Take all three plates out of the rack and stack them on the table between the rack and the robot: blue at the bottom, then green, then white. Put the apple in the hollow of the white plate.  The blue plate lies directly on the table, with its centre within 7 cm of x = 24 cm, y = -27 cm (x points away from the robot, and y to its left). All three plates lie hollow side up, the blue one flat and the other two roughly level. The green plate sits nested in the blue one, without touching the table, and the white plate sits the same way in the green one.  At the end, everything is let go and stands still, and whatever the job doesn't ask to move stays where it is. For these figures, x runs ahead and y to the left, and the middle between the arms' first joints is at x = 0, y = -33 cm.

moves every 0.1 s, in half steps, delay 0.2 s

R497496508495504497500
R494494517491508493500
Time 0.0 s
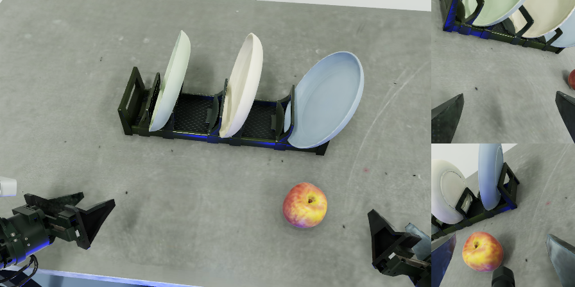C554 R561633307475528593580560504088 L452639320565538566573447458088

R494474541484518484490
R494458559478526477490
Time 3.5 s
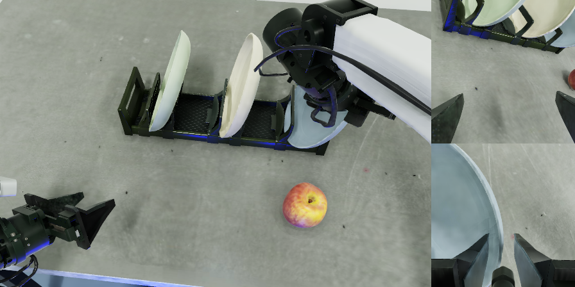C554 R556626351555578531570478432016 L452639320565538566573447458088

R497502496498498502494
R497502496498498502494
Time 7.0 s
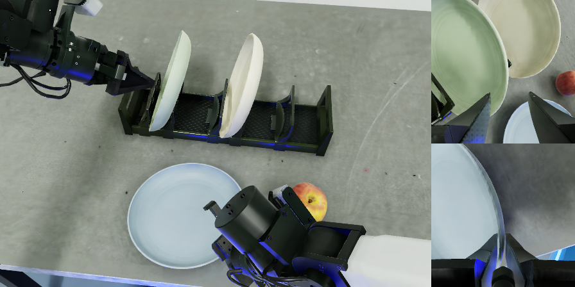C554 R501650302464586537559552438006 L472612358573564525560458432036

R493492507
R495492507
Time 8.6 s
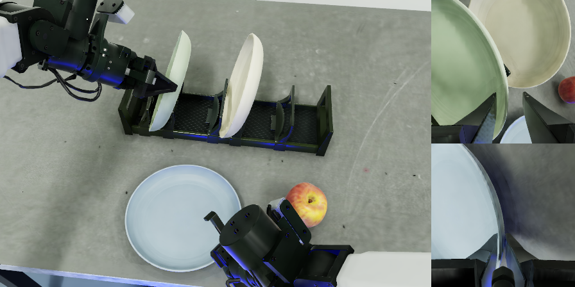C554 R499657303459580543556560443006 L481619361574564522558457431024

R506506497 L497500507502496502490
R506506497 L497498507
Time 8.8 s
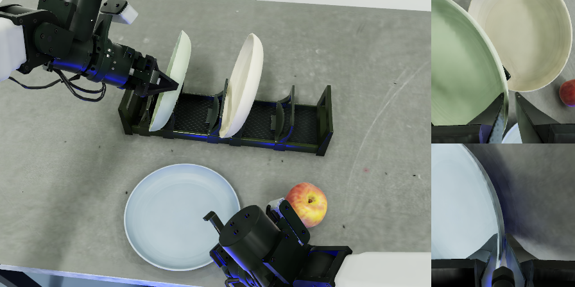C554 R499657304458580544556561444006 L482619362574564523558457431007

R505506495 L497498507
R506506497 L499498506
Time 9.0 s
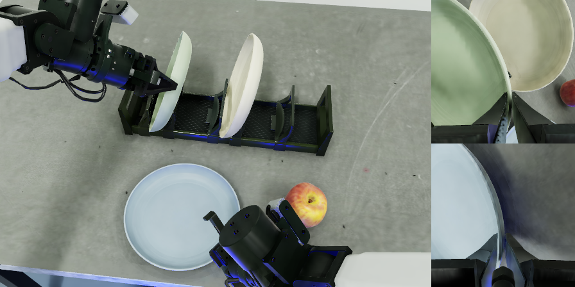C554 R499657304458579544556561444006 L482619362574564523559457431004

R504506497 L499498506
R502504498 L497498507
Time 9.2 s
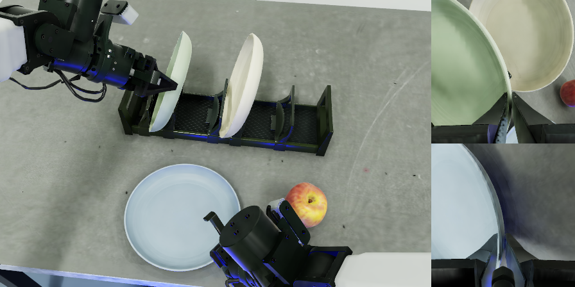C554 R499657304458580544556561443006 L482619362573564523559457431004

L499498504
L499498504
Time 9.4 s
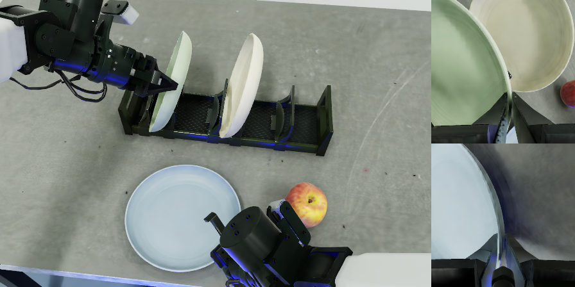C554 R499658303458580544556560443006 L482619362573564523559457432004

hold
hold
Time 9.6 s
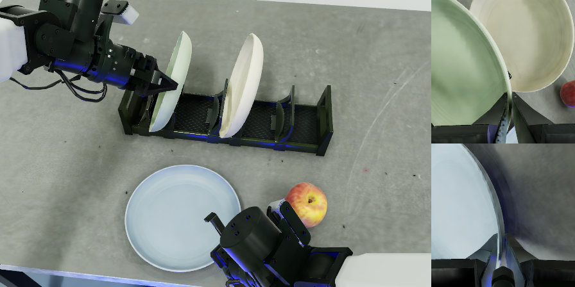C554 R499658303458580544556561443006 L482619362573564523559457432004

hold
R500500500500500498514 L502488500
R500500502500500498509 L503478495
R500496500500500498511 L510452486
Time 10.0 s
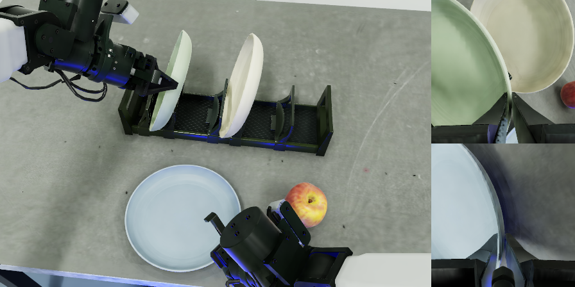C554 R499658303458580544556561443007 L482619362573564524559458432004

R500490500 L515432478
R505478495500498502510 L516412455
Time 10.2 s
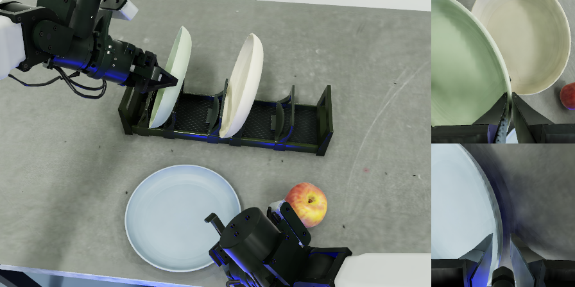C554 R499658303459580544556560443016 L482616362573564525560459431004

R510468488500498502508 L517402435
R520446485501494496510 L512440405504516512497
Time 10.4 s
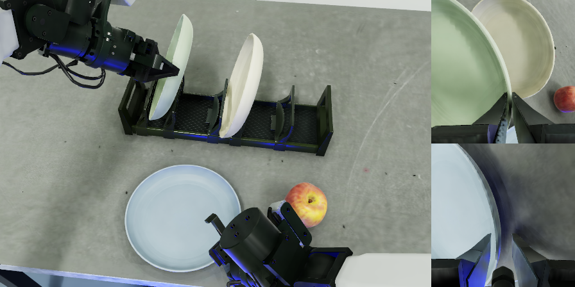C554 R500657303459580544557560443021 L483609361573563527560460431004

R531432479503488490507 L509480383514528524497
R543438492509472478522 L499528381521536535497
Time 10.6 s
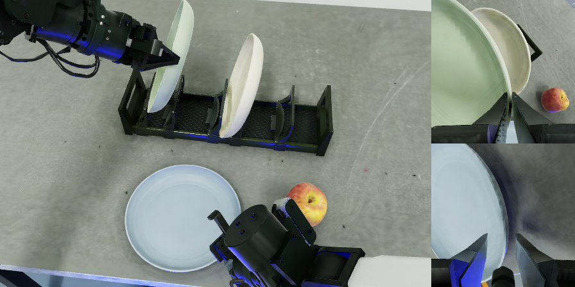C554 R501653302458579544556561444027 L485599355572563527560462430004

R551454503515460467519 L490550388526540539497
R555468506517452461528 L483560399530540538497
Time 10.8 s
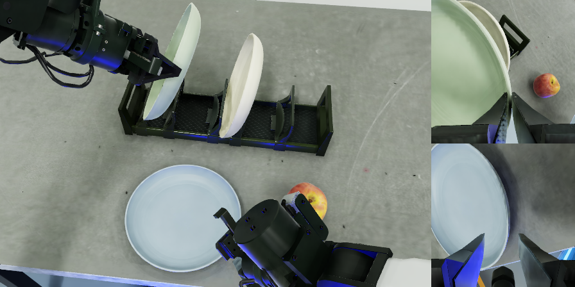C554 R504647301459580544560560447036 L486597344569568524556471422004

R551466507517448461519 L484558403532542538497
R552468509517448463522 L483558412532542538497
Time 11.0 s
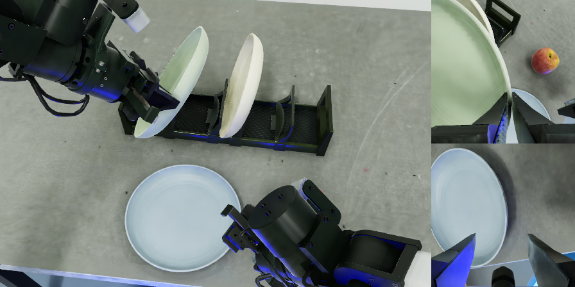C554 R509643302463582543572555457054 L485602334564574523548485414004

R554470510519448463514 L480562418532542538497
R557472514519448463513 L477566427530542538497
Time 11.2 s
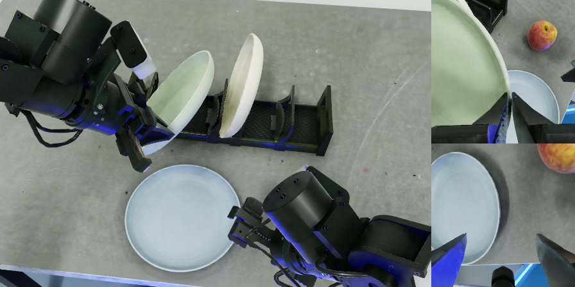C554 R514640303466584542583548471070 L483607325558578523537499407004

R557472520519446465507 L476566435532542538497
R560474522517446465505 L478570445532540538497
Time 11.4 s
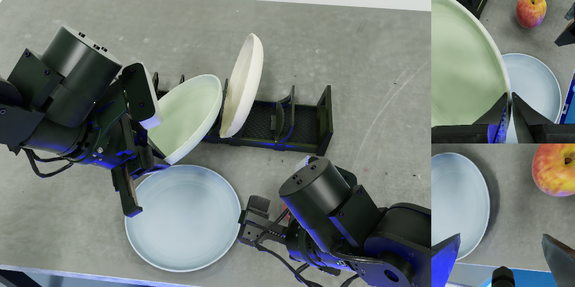C554 R520638304470586542591539487081 L482613317551582524524513404004

R560476524519446465500 L477572453532540538497
R558478524519448465500 L478572461534540538497
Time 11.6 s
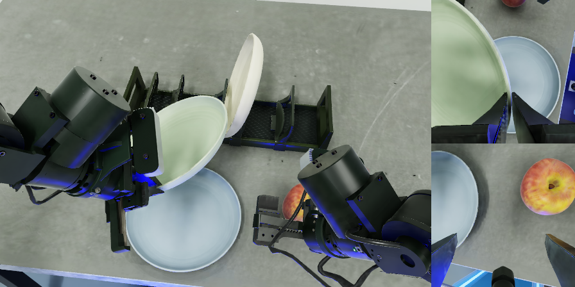C554 R526636307473587542596528502086 L480619311544586526509525404004

R554478524517450467500 L479572467533540536497
R539480521513460476500 L480570475531538536497
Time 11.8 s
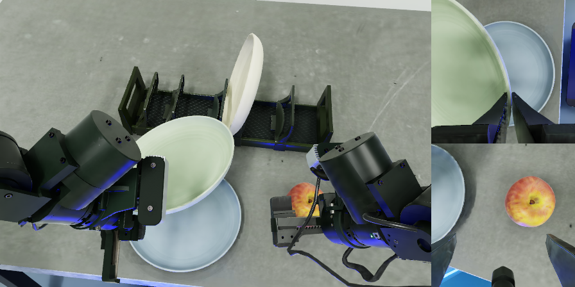C554 R533635309477587543597517518087 L478626306538588529492534406004

R522484513510470484500 L481564479531538534497
R507488507507482493500 L486546484524528525497
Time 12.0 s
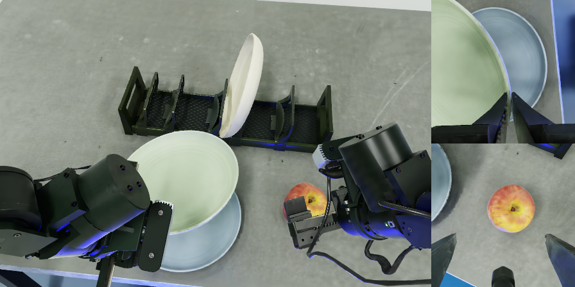C554 R538634311480588544595506531087 L476634303531589534476542413004

R499488504504490499500 L491530491517520518497
R494488503503496504500 L495512497507510509497
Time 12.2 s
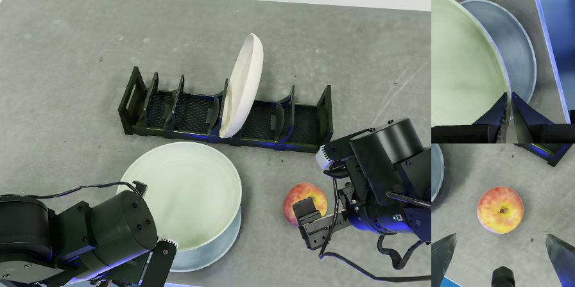C554 R541633312482588544592500538087 L474640300527588539461547421004

R494490501 L495506497503504504497
R494490501 L495502497
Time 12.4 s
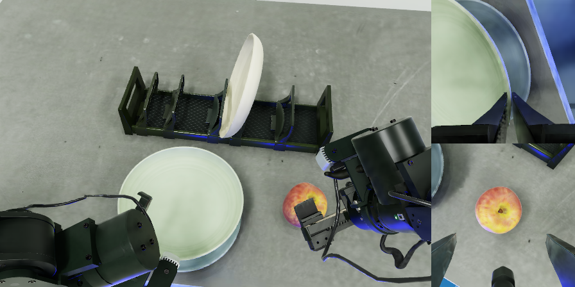C554 R541633313482588544592498540087 L474642300525587542455549425004

R494490501 L495502497
R494492503 L495502497
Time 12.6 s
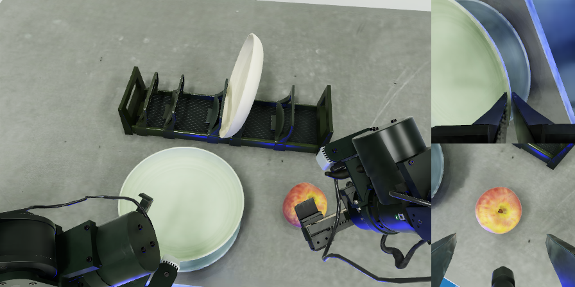C554 R541633313482588545592499540087 L474642300525587542455549426004

R496494503 L495504497
L495504497
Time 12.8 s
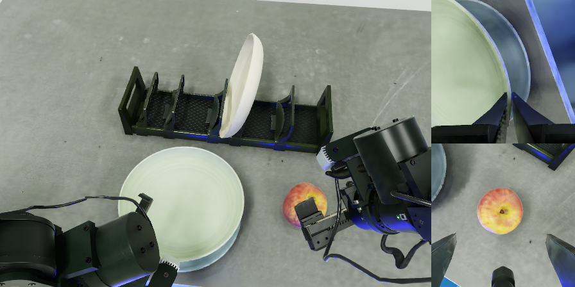C554 R541633313481587545592500540087 L474642300525587542455549426004

L498502498
hold
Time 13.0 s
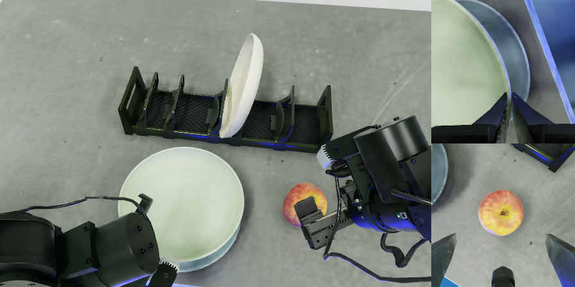C554 R540632313480587545591500541087 L474642300525587542454549426004

hold
hold
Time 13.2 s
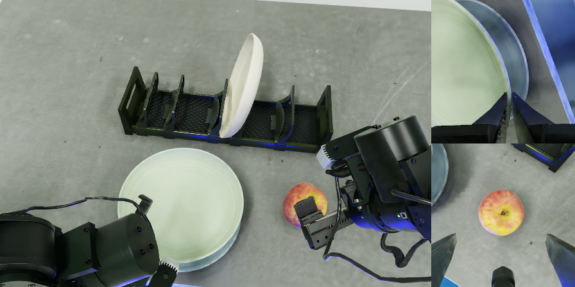C554 R540632313480587545591500541087 L474642300525587542454549426004

hold
L502512502
L505524505496500501497
L505536507
